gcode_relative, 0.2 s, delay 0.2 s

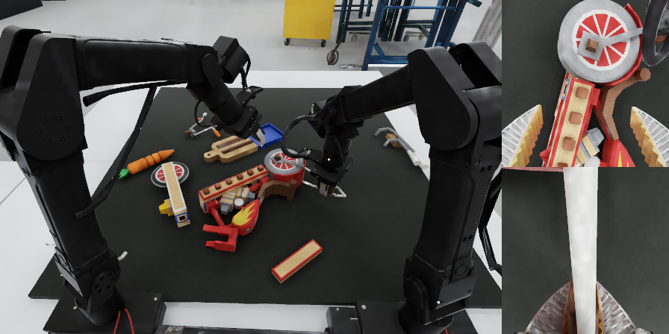R 320 -175 48, 5 -2 -100, 79 -61 5, 13. L 346 27 191, 27 -44 -86, -64 -75 18, 60. Camera -195 -3 566, 75 4 -66, 4 -100 -1

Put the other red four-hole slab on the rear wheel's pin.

T1 G91 G1 X14.3 Y6.3 Z10.0 A3.5 B-4.0 C-0.1 S0.0
T2 G91 G1 X0.0 Y0.0 Z0.0 A0.0 B0.0 C0.0 S60.1
